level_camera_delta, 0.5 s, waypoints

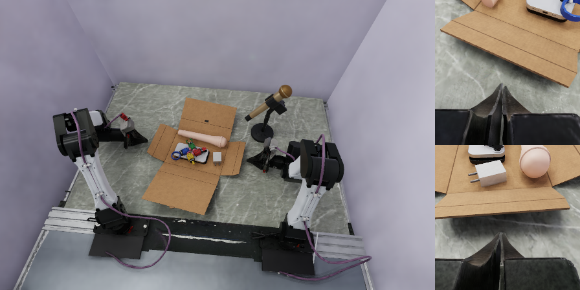R 158 888 474, -94 12 32, 32 1 95, 0. L -305 888 570, 93 31 20, 21 0 -98, 0. Camera 924, 2 85 53, 100 -2 0

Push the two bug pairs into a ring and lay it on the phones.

R499498495499499501500 L507461499500513513500
